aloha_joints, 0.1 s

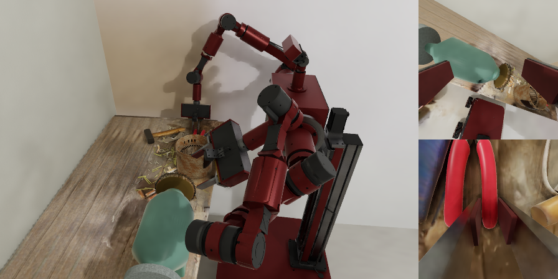R joints 30 96 -76 -90 23 -27 81, 447 -277 18, 0 34 -94, 100 1 0, 19. L joints -40 34 -36 -129 75 -114 76, 299 444 357, 76 -2 -65, 30 -88 38, 92. Camera 188 1061 888, 11 -82 -56, -99 -13 0
[-0.701, 0.601, -0.628, -2.245, 1.311, -1.991, 1.328, 1.00, 0.524, 1.672, -1.326, -1.578, 0.397, -0.477, 1.413, 0.21]

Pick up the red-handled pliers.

[-0.701, 0.601, -0.628, -2.245, 1.311, -1.991, 1.328, 1.00, 0.525, 1.672, -1.326, -1.578, 0.398, -0.486, 1.415, 0.00]
